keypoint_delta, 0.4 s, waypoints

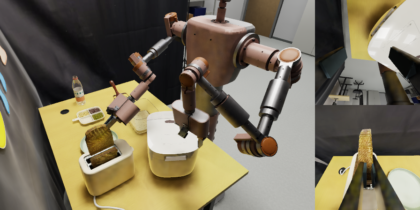R -223 564 649, -67 53 -52, -58 7 81, 6. L 134 562 586, 15 98 15, -69 0 73, 78. Camera 847, 0 56 83, 100 0 0

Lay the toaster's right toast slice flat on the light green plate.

R414489613558530484565542475 L499500503499501498499501499
